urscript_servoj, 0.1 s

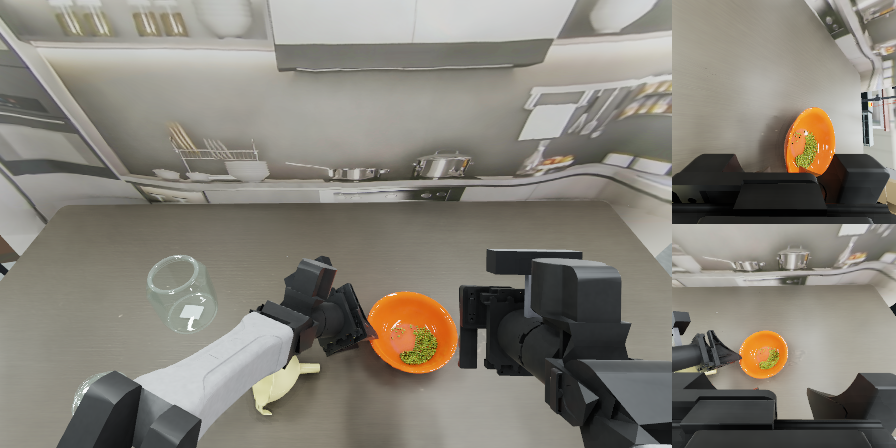R joints -1 73 71 -41 1 0, 338 -230 222, 73 -2 -68, -3 -100 0, 74. L joints -25 120 84 -12 17 -45, 432 -70 63, 45 -54 -71, 7 -77 63, 44. Camera 94 -16 694, 72 0 -69, -1 -100 0
servoj([-0.0189, 1.2761, 1.2415, -0.7161, 0.0106, 0.0056]) # right
rq_move(0) # right
servoj([-0.4393, 2.0944, 1.4708, -0.2119, 0.3011, -0.7925]) # left
rq_move(103) # left

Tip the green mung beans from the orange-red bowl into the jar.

servoj([-0.4466, 2.1325, 1.4962, -0.1775, 0.2893, -0.8083]) # left
